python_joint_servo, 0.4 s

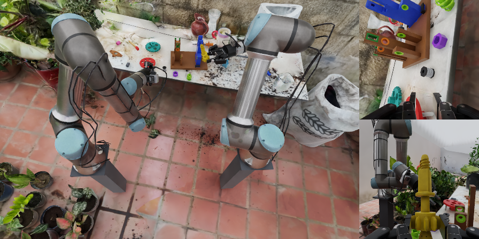R joints 73 -52 88 -43 -35 7, 524 -203 123, -31 95 -8, 95 31 0, 45. L joints 29 -61 142 -224 -57 -123, 491 99 68, 80 -34 -50, -53 -1 -85, 29. Camera -341 3 944, 49 -4 -87, -4 -100 2
right.servo_j([1.277, -0.915, 1.528, -0.758, -0.617, 0.120])
right.gripper.move(0.045)
left.servo_j([0.509, -1.071, 2.471, -3.918, -1.003, -2.149])
left.gripper.move(0.029)

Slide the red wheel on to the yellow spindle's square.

right.gripper.move(0.005)
left.servo_j([0.446, -0.597, 2.472, -4.831, -0.753, -1.738])
left.gripper.move(0.030)
